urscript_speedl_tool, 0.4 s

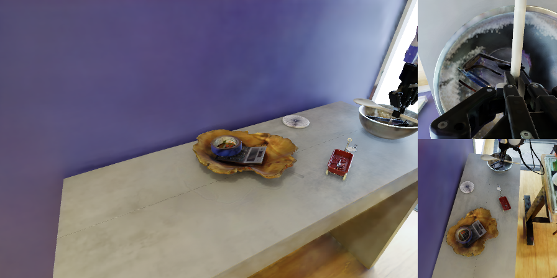R 641 347 688, 0 100 -1, -96 0 -29, 9. Camera 436, -1 54 84, 100 2 0

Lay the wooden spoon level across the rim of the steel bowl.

speedl(in_tool([0.000, 0.000, -0.002, 0.00, 0.00, 0.01]), a=5)
rq_move(156)
